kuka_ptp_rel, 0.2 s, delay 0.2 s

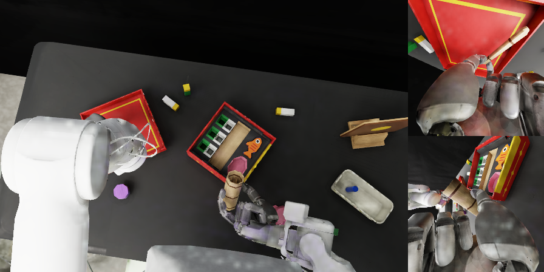R joints 5 -37 56 108 98 -48 -13, 309 -19 151, 81 55 -20, 49 -82 -29, 37, tips -51 -72 197, -49 -120 198, -26 -77 96, -8 -80 90, 10 -87 79. L joints 117 -5 -94 94 41 -45 -22, 401 344 58, 0 0 -100, 5 100 0, 7, tips -41 87 188, -42 102 189, -25 79 99, -6 81 93, 14 87 84. Camera 257 46 1030, 19 3 -98, 18 -98 0

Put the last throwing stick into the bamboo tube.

R: GRIP(0.0)
L: PTP_REL {A1 -0.02, A2 -0.04, A3 0.03, A4 -0.02, A5 0.00, A6 0.07, A7 -0.01}
L: GRIP(0.0)
